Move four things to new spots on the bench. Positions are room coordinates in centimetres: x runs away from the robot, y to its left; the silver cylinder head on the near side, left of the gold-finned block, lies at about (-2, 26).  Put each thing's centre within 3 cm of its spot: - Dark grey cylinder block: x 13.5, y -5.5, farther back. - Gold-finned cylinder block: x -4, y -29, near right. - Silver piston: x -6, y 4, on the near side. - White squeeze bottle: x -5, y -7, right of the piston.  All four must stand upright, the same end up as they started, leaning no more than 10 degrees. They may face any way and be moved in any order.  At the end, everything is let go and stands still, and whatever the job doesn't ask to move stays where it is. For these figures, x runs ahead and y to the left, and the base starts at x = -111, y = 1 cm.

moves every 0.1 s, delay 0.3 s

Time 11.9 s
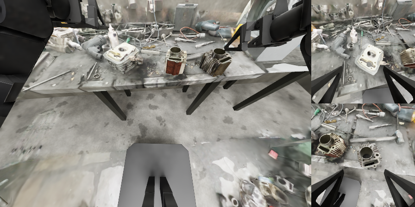C560 R575543338484577562597501524099e635542264 L443532350509565575599499489099e384539280

B520503500
B520503500
B520503500
B520503500
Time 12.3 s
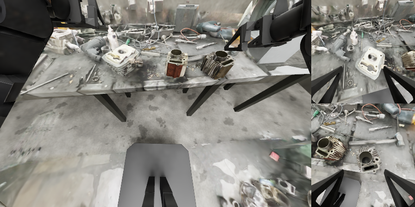C560 R574541342484577562597501524099e634540267 L442530353509565575599499489099e383536283

B520503500
B515502500
B511502500
B506501500
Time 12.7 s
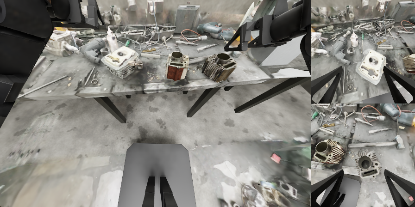C560 R575544337485577562597501522099e633543261 L443533350510565575599499488099e383540281

hold
hold
hold
hold
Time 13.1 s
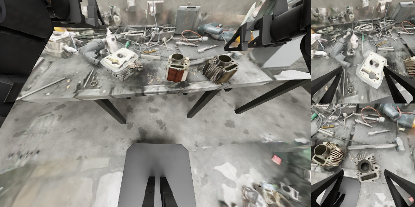C560 R575538336484577562597501523099e634538262 L443527348509565575599499489099e383534278

R500508501501500500494
R500516502501500500494
R500528502e505497491
R501533502e506493491
R505529499496500498500
R503521501
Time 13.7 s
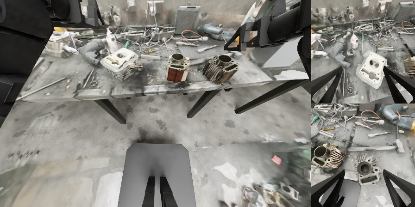C560 R574541338483574566597501524093e635538261 L443527348509565575599499489099e383534278

R503523502496501500500
R502522502497501499500e502494498
R501519502e503492499
R504513500497500499500
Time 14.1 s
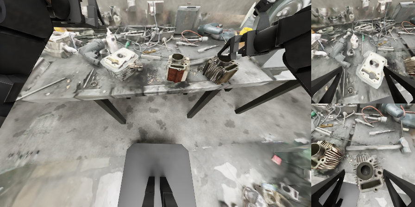C560 R574547339483574565597500525093e636537259 L443527348509565575599499489099e383534278

R506503504
R506504504
R505507503
R504508503e501495500
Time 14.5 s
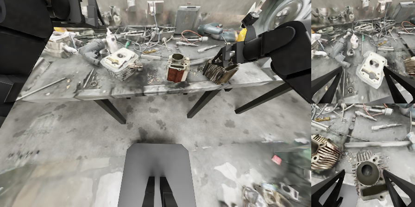C560 R573554339483576562597501526093e636536259 L443527348509565575599499489099e383534278

R503507501e501494500
R505505499
R505504499
R505504500
